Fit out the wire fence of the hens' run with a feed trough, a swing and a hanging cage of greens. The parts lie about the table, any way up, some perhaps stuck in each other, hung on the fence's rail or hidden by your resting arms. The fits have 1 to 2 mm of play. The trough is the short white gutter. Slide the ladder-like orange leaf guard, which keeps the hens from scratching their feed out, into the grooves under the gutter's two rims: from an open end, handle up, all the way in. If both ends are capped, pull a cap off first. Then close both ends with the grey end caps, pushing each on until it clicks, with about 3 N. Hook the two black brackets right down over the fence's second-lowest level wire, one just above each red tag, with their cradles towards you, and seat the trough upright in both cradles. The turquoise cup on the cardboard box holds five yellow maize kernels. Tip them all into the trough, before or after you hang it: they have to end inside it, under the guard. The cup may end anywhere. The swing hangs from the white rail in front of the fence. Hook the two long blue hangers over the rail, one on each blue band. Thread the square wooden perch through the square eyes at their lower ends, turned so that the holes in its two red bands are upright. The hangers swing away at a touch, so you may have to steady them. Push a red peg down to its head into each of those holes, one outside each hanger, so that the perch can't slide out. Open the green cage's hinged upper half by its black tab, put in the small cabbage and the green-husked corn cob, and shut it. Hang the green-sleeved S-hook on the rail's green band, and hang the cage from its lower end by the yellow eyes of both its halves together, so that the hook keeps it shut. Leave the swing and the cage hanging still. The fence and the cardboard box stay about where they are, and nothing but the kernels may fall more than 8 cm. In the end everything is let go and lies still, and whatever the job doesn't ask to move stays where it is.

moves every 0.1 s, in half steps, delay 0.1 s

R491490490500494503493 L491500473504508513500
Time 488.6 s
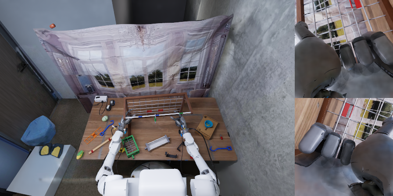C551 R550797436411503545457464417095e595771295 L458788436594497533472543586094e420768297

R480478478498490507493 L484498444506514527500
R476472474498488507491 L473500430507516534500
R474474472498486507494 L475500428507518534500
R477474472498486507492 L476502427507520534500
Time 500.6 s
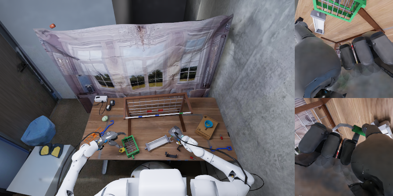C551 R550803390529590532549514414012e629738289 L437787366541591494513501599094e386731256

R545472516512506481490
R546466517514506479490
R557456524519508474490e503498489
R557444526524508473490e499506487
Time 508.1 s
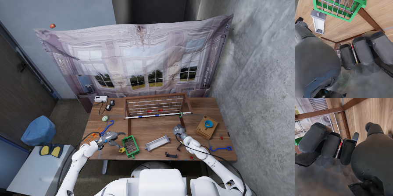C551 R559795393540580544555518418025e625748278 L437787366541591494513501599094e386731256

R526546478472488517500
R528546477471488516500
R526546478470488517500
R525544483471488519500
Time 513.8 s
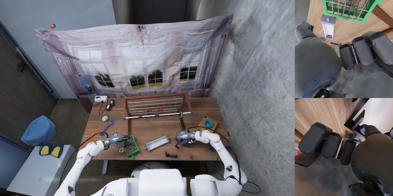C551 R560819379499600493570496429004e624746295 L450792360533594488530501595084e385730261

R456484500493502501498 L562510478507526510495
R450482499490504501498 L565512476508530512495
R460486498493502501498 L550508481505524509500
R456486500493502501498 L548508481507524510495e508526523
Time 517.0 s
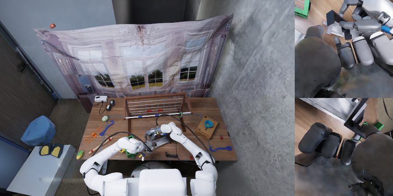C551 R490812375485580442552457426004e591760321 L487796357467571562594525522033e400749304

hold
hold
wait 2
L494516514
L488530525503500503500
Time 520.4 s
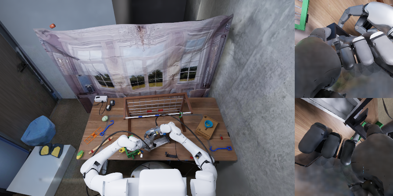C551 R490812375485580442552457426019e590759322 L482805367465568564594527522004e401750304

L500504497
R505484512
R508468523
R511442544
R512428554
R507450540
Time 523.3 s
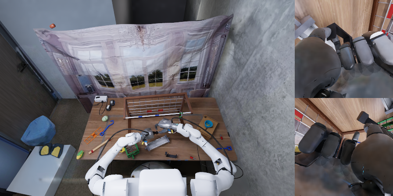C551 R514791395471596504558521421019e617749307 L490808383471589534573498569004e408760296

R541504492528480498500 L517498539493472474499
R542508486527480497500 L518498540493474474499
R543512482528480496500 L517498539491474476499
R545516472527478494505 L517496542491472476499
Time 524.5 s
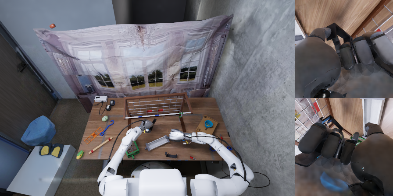C551 R538800379473588539588539473023e630734295 L498808404499599512527488596004e424771295

R539534445502486490500e508494471 L504496531496480487499
R542534445502486490500 L504500531495482486499
R527522464499492493500 L503498521496488490499
R524524464493492493500 L502498523496488490499
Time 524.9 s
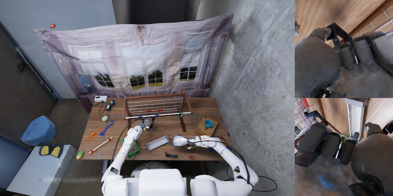C551 R546806369475589539593533483023e632732291 L500808410506599509514490599004e430773296

R529530452489490494500e499508487 L502496531498484489499
R538536446488490492500e498514486 L500496535496480487499
R524522467492494497500 L500494524498486491499
R518516472487494498500 L497496527498486491499
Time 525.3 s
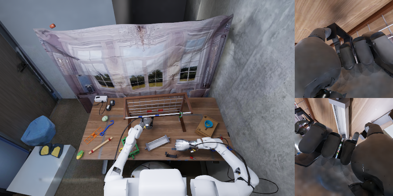C551 R551812360477592532595528487023e632732289 L500808414512599507503493600004e434774297

R517518471480494499500 L496498531496484490499
R518518475480496499500e487530515 L496498531496484490499
R512512484486496499500e487526512 L496494525498488491499
R505506490486498502500 L495496524498488491499
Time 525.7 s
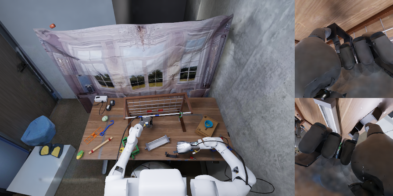C551 R554816354477595520596525488023e630736291 L500809419517598505493496600004e438775298

R503504494486498502500 L493496525498488491499
R504504496489498502500 L495496521499490493499
R503502497490498501500 L495496521499490493499
R502504496489500502500 L494496520497490494499
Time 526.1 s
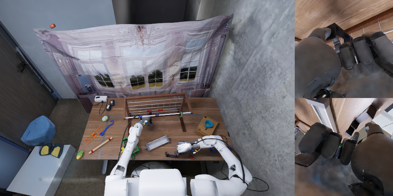C551 R555816352476596511596525488023e628739295 L499809422522598504486499599004e441775299

R500504494489500502500 L494496520497490494499
R503504494491500502500e499490520 L496496517499492496499
Re504486513 L497496511
R504502499 L498494507e491496505
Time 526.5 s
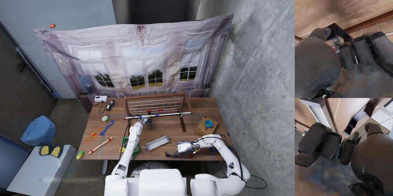C551 R555817351474596505596526487023e627739297 L498810424524597504480501598004e443775300

R500502500 L497494506e490498504
L496496504
L497494506
L498494504
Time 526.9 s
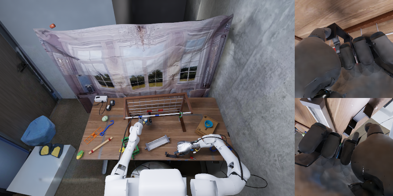C551 R555817351474597504596526486023e627738298 L498810425525597504480501598004e442774301

L499496501
hold
hold
hold
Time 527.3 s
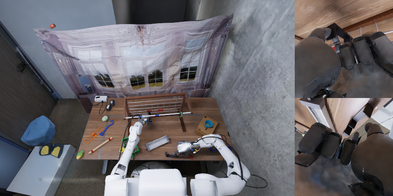C551 R555817351474596504596526486023e627738298 L498809425525597504480501598004e442774302

hold
L499502520499502499499
L496502539496504498499
L491498552
L491494552
L497496532499500499499
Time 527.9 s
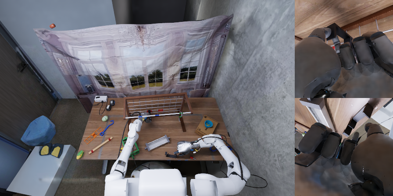C551 R555817351474597504596526486023e627738298 L497810432525597502481503598004e442771308

L499500517
L502506509
L503512503
L503518500503502500499
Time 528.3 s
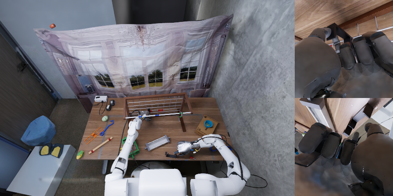C551 R555817351474597504596526486023e627738298 L497810435526597502481503598004e443770311

L503520497
L500520497503500500499
L499518496
L497518497504500502499
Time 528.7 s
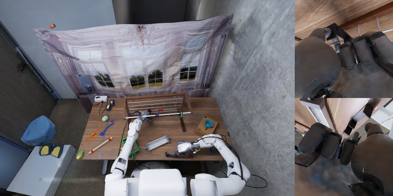C551 R555817351474597504596526486023e627738298 L497813435526596504482501598004e443770310

L499520499510500502499
L499522499511500503499
L499516496
L499510496
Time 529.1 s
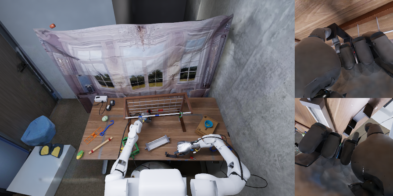C551 R555817351474597504596526486023e627738298 L497816436525596510482495598004e442771308

L500504497
L500504497500500500519
L500504497500500500519
L500502497500500500511
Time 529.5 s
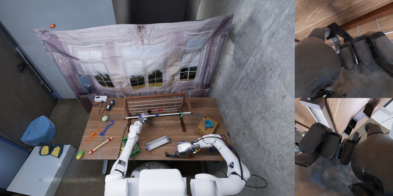C551 R555817351474597504596526486023e627738298 L497816435525596510482494598012e442772307

hold
hold
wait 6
R500530500
R501560501500498500500
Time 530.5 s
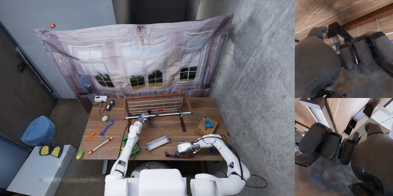C551 R555818352474597505596526487023e627739298 L497817435525596510482494598017e442772307

R497554497
R492542500
R491544502e488510516
R490538498e491504517
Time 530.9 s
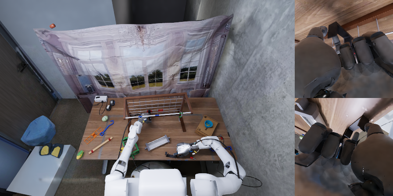C551 R555829352474597504596526487023e624743300 L497817435525596510482494598017e442772307

R492528497
R494514500
R494510500
R497504500500500500476
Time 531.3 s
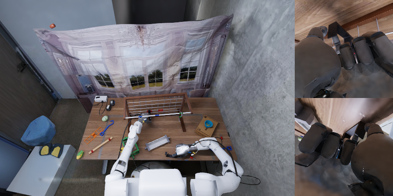C551 R554834352474597504596526487023e622744302 L497817435525596510482494598017e442772307

R497500500500500500476
hold
hold
hold
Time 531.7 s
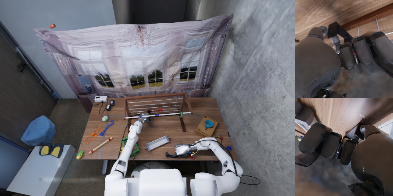C551 R554834352474597504596526487004e622744302 L497817435525596510482494598017e442772307

R497472500
R497444500
R500432500
R501434499
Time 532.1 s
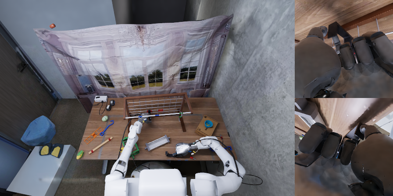C551 R554827352474597504596526487004e624742301 L497817435525596510482494598017e442772307

R500462497e516470499
R501488499e507482505
R502502496
hold
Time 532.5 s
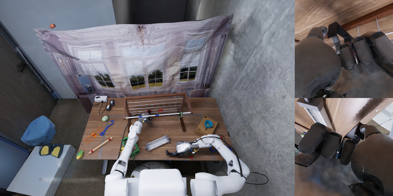C551 R554820352474597504596526487004e627737301 L497817435525596510482494598017e442772307

hold
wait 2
R489496529499514499498 L499482499
R479492557497528497498 L497462494
R485496546499522499498 L496464496
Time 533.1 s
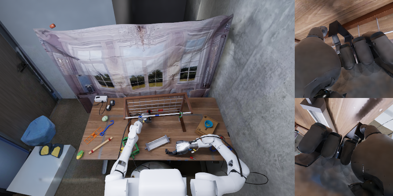C551 R552820355475597505595525480004e627737301 L497814435525596510482494598017e442772307

R488498543499524499498 L492466494
R481496556497532497498 L489464488
R485498543497522497498 L490470493
R484498536499520499498 L465486489499496499500
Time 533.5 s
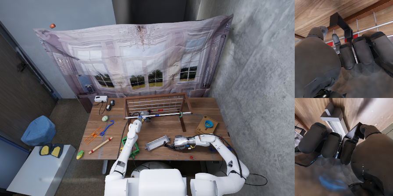C551 R549818366478597508590523462004e627738300 L496807433525596510482494598017e441772305

R481496547497526500498 L439500478499494499500
R483496543497524500498 L432506479499494499500
R481496542497524497498 L433508475499494499500
R478494547497526497498 L430506472499494499500
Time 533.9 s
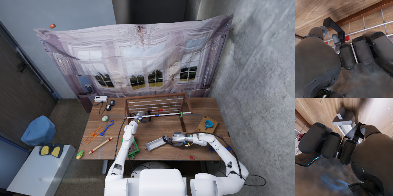C551 R546817376481598510582521447004e626740299 L486805430526596511479494598017e436773300

R478494544499524499498 L433506472
R480496543499524499498 L432506470499494501500
R478494547497526500498 L432504467
R478492544497524500498 L438504468500496500500e461496460
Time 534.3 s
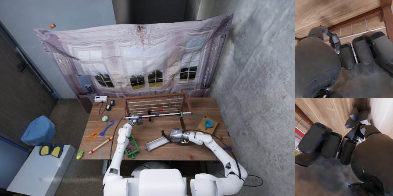C551 R542816386485598512571519432004e625742299 L474806425526596512475494597017e430774293

R477492546499524499498 L436502463
R477492549499526499498 L434498460
R476492544497524500498 L438498462500498503500
R477492546497524500498 L442494455500498503505
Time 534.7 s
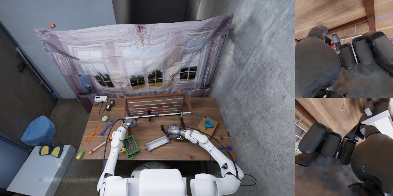C551 R538815396489599512557516420004e622747299 L462805418526596513474494596017e423773285

R475490553499526499498 L450490446500502503505
R477488549500524500498 L454490447
R475490547500524500498 L468486442499506501500
R477492551499526499498 L484480433497510503500
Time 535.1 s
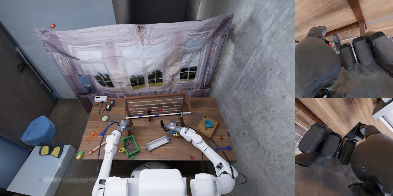C551 R535814406492599512542514410004e616753302 L453802408525596513476493597021e417771276

R474490548497524500498 L488480437497510503500
R475488550499524499498 L505480438496512501500
R478490553499526499498 L518484440494514503500
R477492546499522499498 L525484444494514503500
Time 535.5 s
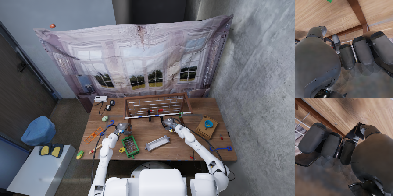C551 R531813416496599512524512404004e608758306 L453798396526596509484495599021e413769267

R485494528500512500498 L514492465496508501500
R489496524500512500498 L514496474497506500505
R493498525499514499498 L517496474497506500505e488490487
R489496524499512499498 L518496472497506500500e489490488
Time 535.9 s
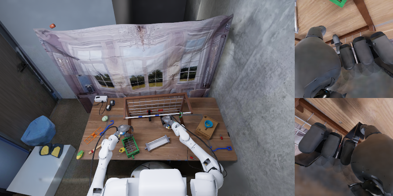C551 R528812422498599511513511402004e601761311 L457795389526596505490497599024e412768264

R492496521500508500498 L514498477496504501500
R494498517500506500498 L512500481496504501500
R497500514499506499498 L511498485
R495500513499506499498 L509500486497504500500
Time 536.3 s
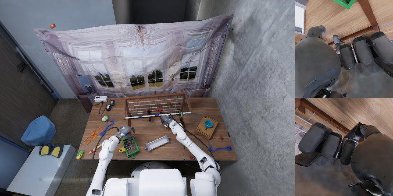C551 R527811426499599511508511401004e597762313 L460795385525597503493499600025e411766262

R495498513500506500498 L509500486
R495498513500506500498 L508498488497504500500
R497500511 L506500489
R498500507 L503500494
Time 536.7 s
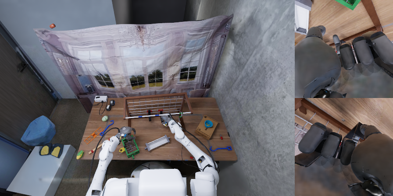C551 R526811428499599510504510401004e594762315 L462794383526597501495500600025e410766262

hold
hold
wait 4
R498498518500502500498
R496498537499504499498
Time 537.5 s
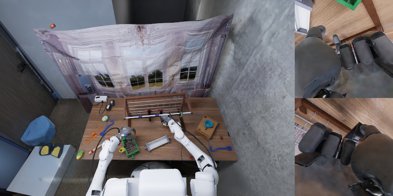C551 R526811429500599510503510401004e593762317 L462794382526597501495501600025e410766261

R495496548
R498498545
R500498530499502499498
R501502516
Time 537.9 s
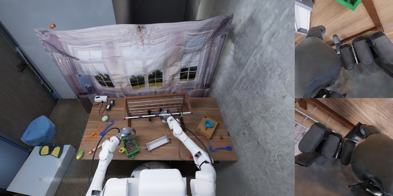C551 R525811437501600510502510400004e588760322 L462794382526597501495501600025e410766261

R500506508
R501514504
R499516501503500500498
R497518497
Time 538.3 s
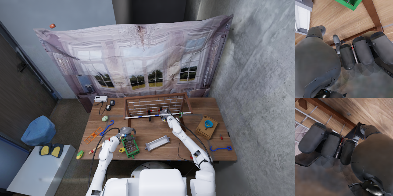C551 R525812439501600510501510400004e587760323 L462794382526597501495501600025e410766261

R499520496
R502516496
R502518496503500500498
R500518497507500502498
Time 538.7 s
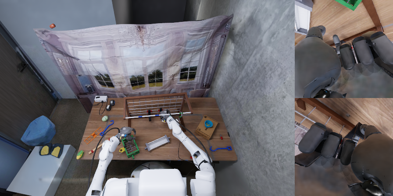C551 R525814439501599511501511401004e587761322 L462794382526597501495501600025e410766261

R500520497507500502498
R503514497
R504508499
R503504497500500500518
